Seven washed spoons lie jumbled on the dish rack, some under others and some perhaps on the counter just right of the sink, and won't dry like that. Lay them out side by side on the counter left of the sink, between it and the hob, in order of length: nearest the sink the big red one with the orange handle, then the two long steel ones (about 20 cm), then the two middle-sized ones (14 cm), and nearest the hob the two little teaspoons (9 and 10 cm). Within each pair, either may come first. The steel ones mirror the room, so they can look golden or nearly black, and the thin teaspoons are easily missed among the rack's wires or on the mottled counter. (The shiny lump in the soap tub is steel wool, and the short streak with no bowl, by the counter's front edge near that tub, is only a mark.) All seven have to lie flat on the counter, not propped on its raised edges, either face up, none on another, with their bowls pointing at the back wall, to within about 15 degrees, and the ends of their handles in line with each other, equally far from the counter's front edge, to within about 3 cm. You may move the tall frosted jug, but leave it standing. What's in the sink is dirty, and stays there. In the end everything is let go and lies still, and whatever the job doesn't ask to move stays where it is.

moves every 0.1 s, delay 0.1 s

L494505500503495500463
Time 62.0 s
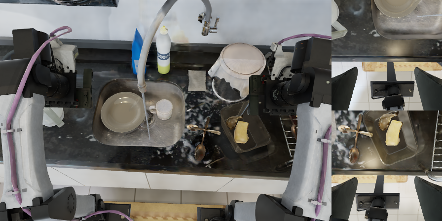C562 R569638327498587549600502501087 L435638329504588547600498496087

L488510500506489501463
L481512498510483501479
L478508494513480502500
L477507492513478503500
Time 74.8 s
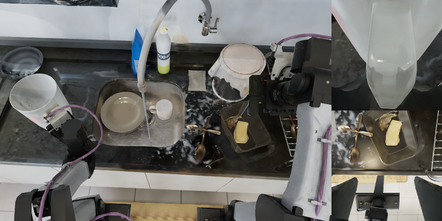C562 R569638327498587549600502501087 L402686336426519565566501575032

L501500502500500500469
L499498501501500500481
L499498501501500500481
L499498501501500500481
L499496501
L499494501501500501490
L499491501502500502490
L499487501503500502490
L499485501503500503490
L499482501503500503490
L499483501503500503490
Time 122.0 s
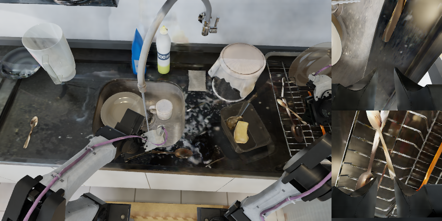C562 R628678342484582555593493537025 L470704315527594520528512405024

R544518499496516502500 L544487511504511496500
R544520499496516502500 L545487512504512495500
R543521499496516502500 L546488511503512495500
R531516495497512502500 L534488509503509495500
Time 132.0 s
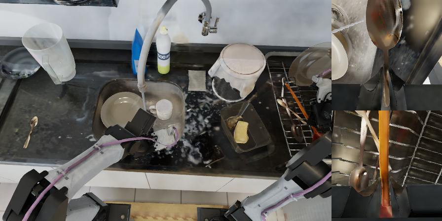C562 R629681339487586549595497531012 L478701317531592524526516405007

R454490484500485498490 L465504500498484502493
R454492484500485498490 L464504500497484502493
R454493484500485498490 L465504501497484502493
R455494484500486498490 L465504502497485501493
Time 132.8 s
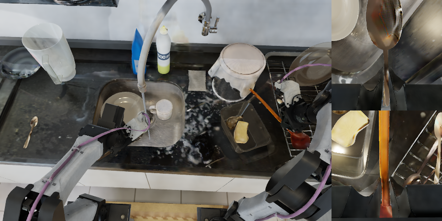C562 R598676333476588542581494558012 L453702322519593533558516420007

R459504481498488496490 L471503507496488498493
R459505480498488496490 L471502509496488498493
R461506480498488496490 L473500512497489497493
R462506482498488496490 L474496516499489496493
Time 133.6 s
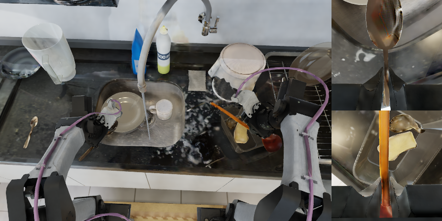C562 R569676327470590532560491580012 L432702327509594534580513441007

R464510483499490496490 L472496518500488495493
R464511484499491496490 L473496518500488495493
R465512484499491497490 L472496519501488495493
R466513484499491497490 L472496518501487495493
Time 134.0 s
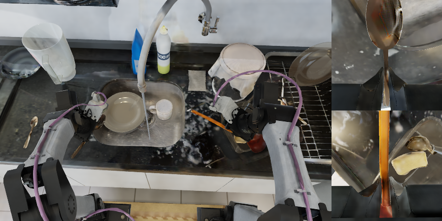C562 R555678324468590528547489588012 L422701331506593536587513453007

R466514485500490497490 L472496518501486495493
R466515485500489498490 L472496519501486495493
R467517486500487499490 L471497519502485495493
R468519487500486499490 L471497519502485495493
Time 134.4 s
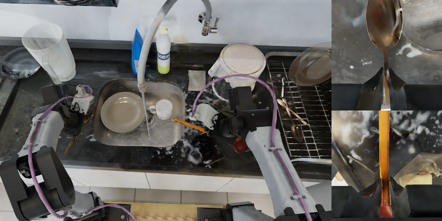C562 R541681322464590524532488594012 L412700335502593538593512466007

R469522489501483501490 L470498518502485495493
R470525491501481502490 L470497520503484495493
R473530492500479504490 L469499519502484495493
R474533492499476506490 L469500520502484495493
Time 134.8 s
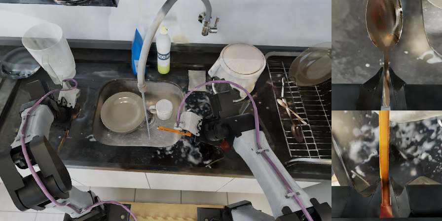C562 R530685322458588521514483598012 L402698339498592539597511480007

R478538491496475507490 L472509517500485494493
R479539491495474507490 L476517513498487493493
R485530490496480506490 L485516509497490494493
R491528488494486504490 L493517507497494495493
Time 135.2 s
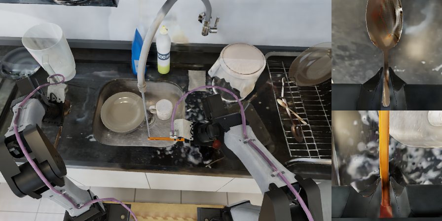C562 R525694323451586510496487599012 L395701342496593538599507492007

R495526488493490503490 L497514506497496496493
R497529488491492501490 L497516505497497496493
R499524489493494501490 L497513506497497496493
R501520489494496501490 L497512506498497497493
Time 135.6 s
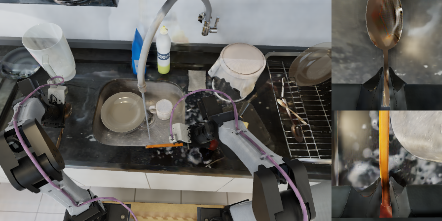C562 R523702321449586498486494599012 L395706342498594534600504494007

R501517490495498501490 L497510506498497497493
R502517489494498500490 L497510505498498497493
R502517488494499500490 L497511505498498497493
R503515488494499500490 L497509505498498497493
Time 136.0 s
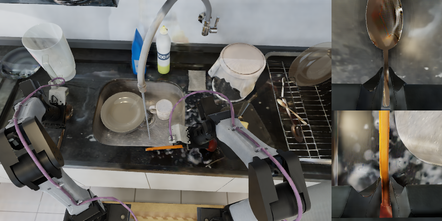C562 R522705321449586495485497599012 L395708342499595532600503494007

R503514488494499500490 L497509505499498497493
R503515488494499500490 L497510505498498497493
R503515488494499500490 L497510504498498497493
R503512489496499500490 L497509505499498497493
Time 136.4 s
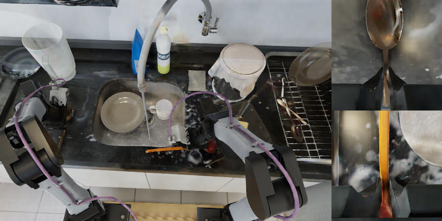C562 R523707320450586492485501599012 L395709341500595531600502494007

R502509490497499501490 L497506505499498498493
R502507490497499501520 L497505505499498498518
R502508490497499501520 L497505505500498498518
R502507490497499501516 L497505505500498498514
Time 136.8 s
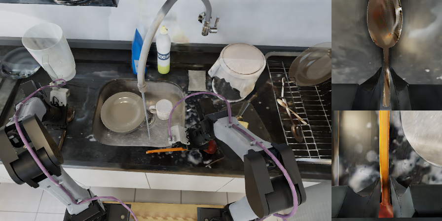C562 R523708320450586491485502599022 L395709342500595531600502494017

R502507490497499501500 L498505503499498498500
R502506492 L499504503
R502504495 L500501502
R501503497
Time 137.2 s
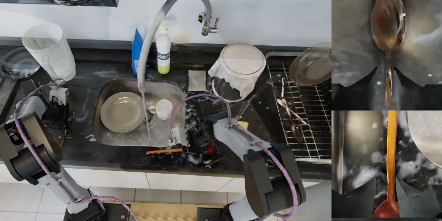C562 R523709318450586489484503599030 L394711343501595530600501496024

R501502498
hold
hold
hold
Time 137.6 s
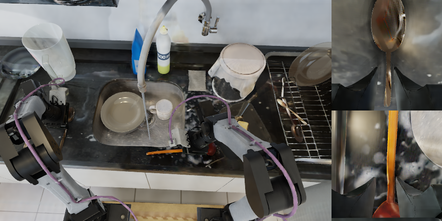C562 R523709317450586488483504599030 L395711343501595530600500496024

hold
R501497501501500500500 L499497500501500500500
R500494503503500501500 L499492501502500501500
R499489504505500501500 L498485503504500503500
R499483506507501502500 L498478505506500504500
R498474509511501503490 L501465505510502506507
R498467511513501504490 L504453505513503509506
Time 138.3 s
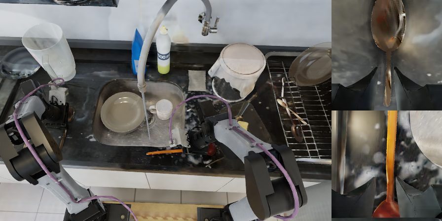C562 R522707318449585492483500599027 L394709343500595532600501496027

R505462515513505504494 L518459499513508508500
R511459518512509504500 L532476490509512506500
R510467515509508503500 L531493488504511503500
R514467519506512502500 L534499488503513502500
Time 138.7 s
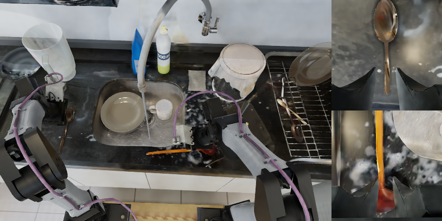C562 R525698321446584504489488599021 L399699342497591542599507491030

R520466524504517502500 L536499487504514503500
R526462530504521502500 L543499484504517503500
R528461530504522502500 L545498485505518503500
R529463529504522502500 L544499485505518503500
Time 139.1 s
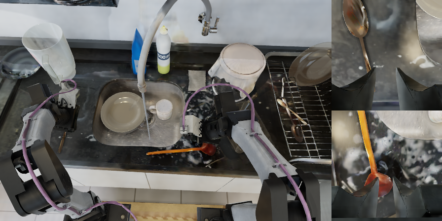C562 R533692327446583513507489599021 L410699337502589545597508479030

R530465529503523501500 L545501484505518503500
R531468528503523501500 L544501484505518503500
R531470528502523501500 L544502483505517502500
R533475527500523500500 L544502484505517502500
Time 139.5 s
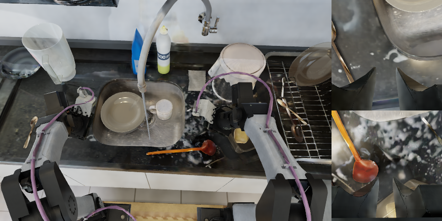C562 R541685333448582525526488596021 L422699333508588547593510465030

R534478526500523500500 L544503483505517502500
R534481526500523500500 L544504484504517502500
R535482525500523500500 L543504483504517501500
R535482526500522500500 L542504484504516501500
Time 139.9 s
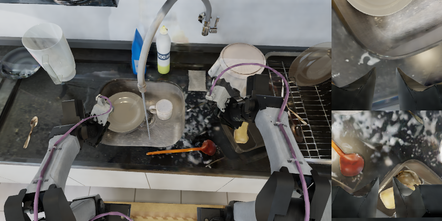C562 R553681341453581535549491587021 L437700328517586548584513448030

R536483527501522500500 L542504484503515501500
R536484527501522500500 L542505485502514501500
R536485527501523500500 L540506486502513501500
R536486527501523500500 L538506487501511501500
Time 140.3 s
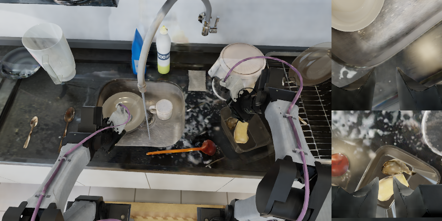C562 R563680347459581543566494575021 L452700324527584546573513433030

R536486527501523500500 L537506487501510502500
R537486527502523500500 L537505489500509502500
R538486527502523500500 L536506490499509502500
R538487526502523500500 L535506493498508503500
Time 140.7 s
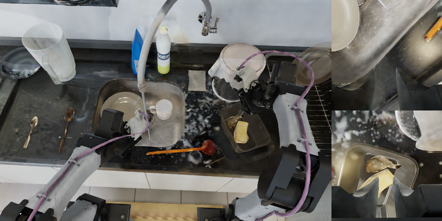C562 R573679354467580550580496559021 L466701320534585541562512422030

R538487526502523500500 L537504497499508503500
R538488526502523500500 L539498502501508502500
R539487526502523500500 L540495505501508502500
R539487525502523500500 L539495505501508502500
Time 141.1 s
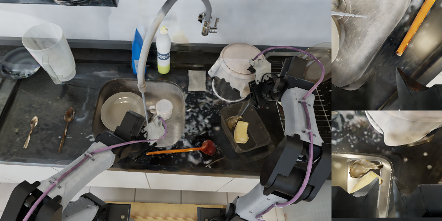C562 R584679361476580555591498542021 L479702318537587532551509415030

R539487525502523500500 L540496505501508502500
R539487525503524500500 L539496504500508503500
R540488526503524500500 L540496504500509503500
R540488525503524500500 L540497503500509503500
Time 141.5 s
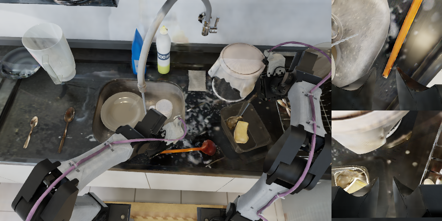C562 R594679368486579559597501523021 L494702319539589525541508409030

R541488525503524499500 L539498502500510503500
R541488524503524499500 L539498502499510503500
R541488524503525499500 L540497502500510503500
R539488522503524499500 L539497501500510503500
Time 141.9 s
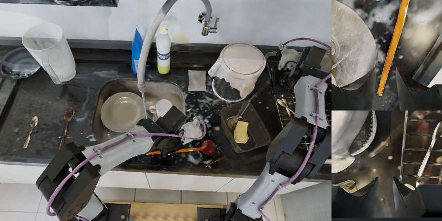C562 R605680375497578562600502503021 L507702320539591518531505405030

R535488519503522499500 L535497500500510502500
R531488515502519498500 L528498500500508502500
R523488509502514498500 L518498499501507501500
R520489508502512498500 L516498498501507501500
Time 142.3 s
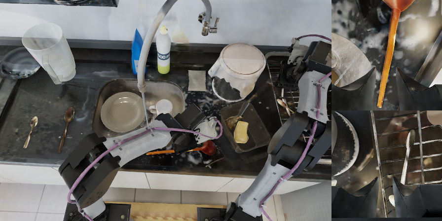C562 R613680379506578563599503487021 L517702320538592513524504403030

R519489508502511498500 L515498498501507501500
R520489509502511497500 L517499498501507501500
R519490507501511497500 L515499497501507501500
R518490506501510497500 L513499497501506501500
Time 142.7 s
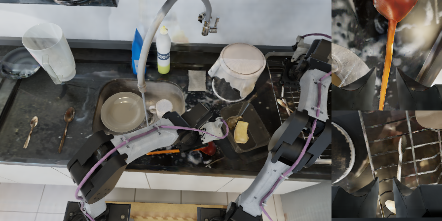C562 R616680381509578563598504481021 L520701321537592512521504402030

R517489506502510497500 L513499497501506500500
R517489505502509497500 L512499497501506500500
R517489505502509497500 L512499496501506501500
R515489504502508497500 L509499496501505501500
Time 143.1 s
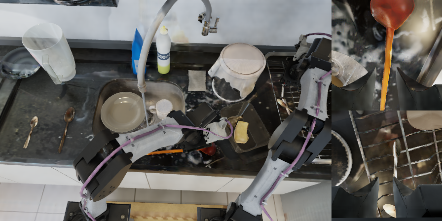C562 R618680383512577562597504477021 L523701321537592510518504402030

R513489502501507497500 L507499496501505500500
R511489502501506497500 L504500496501504500500
R511489502502505497500 L504500496501504500500
R510490502502505497500 L503500497501504500500
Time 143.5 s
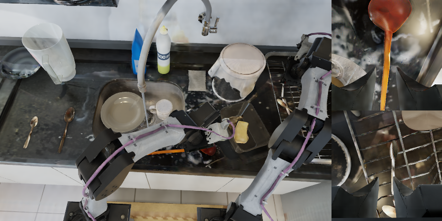C562 R619680383512577562597504475021 L524701320537592510517503402030

R510490502501505497500 L503500497501504500500
R509490502501504497500 L503500497501503500500
R506493501501502498500 L502500498
R503499499
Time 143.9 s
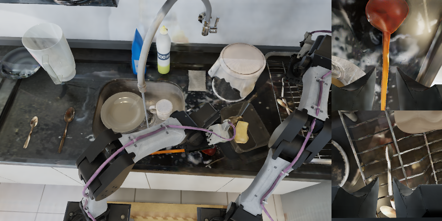C562 R621677383517576563596502472021 L525701320537592509514504401030

hold
hold
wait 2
L497504503500501501500
L495508507499503503500
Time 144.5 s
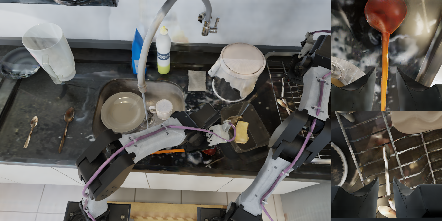C562 R622677383517576562596502471021 L525701320537592509514504401030

R500511502498499501500 L494515506498502504500
R501522504496498502500 L494519504497502505500
R501529504495498503500 L493520502496500505500
R500529503494498503500 L493520502495500505500
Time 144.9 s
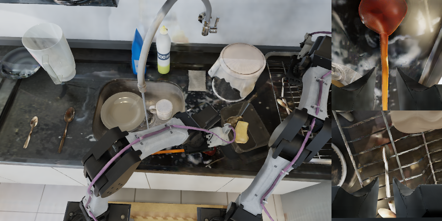C562 R622683384516579560596503471021 L524707320533594506510502401030

R500519501496499502500 L493518501496499504500
R501510503 L493516501496499504500
R501506503499499500500 L494512501497499503500
R500508502 L494511502497499503500
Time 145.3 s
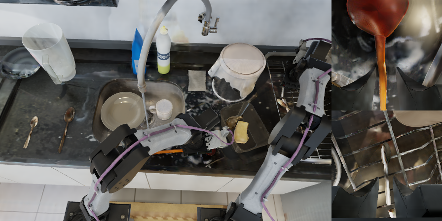C562 R622688383514581556596504471021 L523711319529596502509500400030

R500508503 L493511501497498503500
R500508502 L493512501497498503500
R500507503 L493512501498498503500
R500507503 L493512501498498503500
